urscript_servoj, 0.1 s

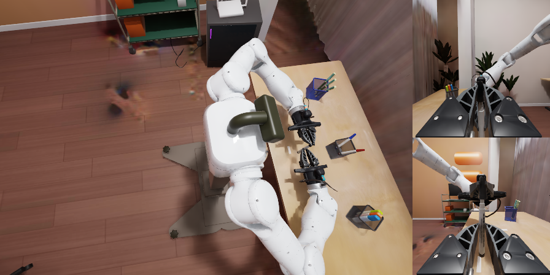R joints -43 -42 4 -79 65 -32 53, 367 -2 136, -1 100 1, 100 1 0, 10. L joints 37 -39 1 -85 -76 -39 -54, 369 10 209, 1 -98 18, -100 -1 -1, 11. Camera -130 -199 1060, 4 33 -94, 99 -13 0
servoj([-0.7436, -0.7319, 0.0678, -1.3818, 1.1379, -0.5656, 0.9297]) # right
rq_move(225) # right
servoj([0.6512, -0.6761, 0.0175, -1.4777, -1.3279, -0.6853, -0.9502]) # left
rq_move(222) # left

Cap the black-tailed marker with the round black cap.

servoj([-0.7436, -0.7316, 0.0679, -1.3818, 1.1383, -0.5651, 0.9284]) # right
rq_move(255) # right
servoj([0.6631, -0.6916, 0.0183, -1.4518, -1.3307, -0.6982, -0.9625]) # left
rq_move(255) # left
